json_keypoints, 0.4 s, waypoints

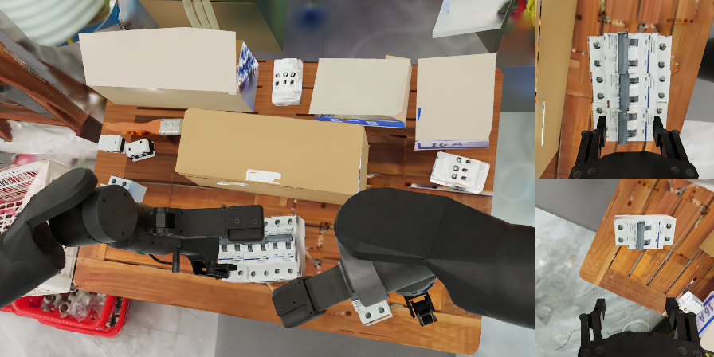R 213 -169 151, 1 0 -100, 91 42 1, 71. L 251 89 74, 2 -26 -97, -100 -8 1, 52. Camera 157 -198 866, 23 28 -93, 7 -96 -27
{"right": {"points": [212.3, -169.6, 270.8, 172.0, -188.3, 150.4, 254.7, -150.2, 151.3]}, "left": {"points": [249.1, 119.6, 190.3, 215.4, 85.6, 74.6, 286.7, 91.5, 74.2]}}

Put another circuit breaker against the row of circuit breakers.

{"right": {"points": [212.1, -169.7, 270.8, 171.3, -188.6, 150.4, 255.1, -150.0, 151.3]}, "left": {"points": [249.3, 118.6, 190.0, 233.0, 86.2, 74.1, 269.6, 89.2, 73.9]}}
